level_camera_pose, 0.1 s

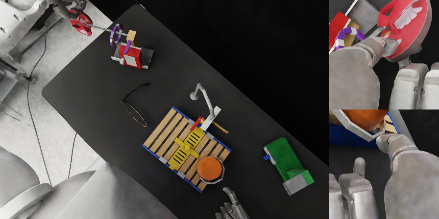R 220 924 -97, -45 11 89, -1 -99 12, 31, tips -43 -80 196, -40 -118 196, -19 -80 96, 0 -82 92, 20 -87 81. L -302 785 524, 8 100 -4, 31 2 95, 2, tips -36 95 188, -36 102 189, -17 78 100, 1 80 93, 21 83 84. Camera 998, 0 98 21, 100 0 0
R555731226455511589499401512031t500500500i500500500m500500500r500500500l500500500 L425696381508600496531502595002t500500500i500500500m500500500r500500500l500500500

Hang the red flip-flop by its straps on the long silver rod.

R555731226455511589499401512030 L428696380508600496530502595000
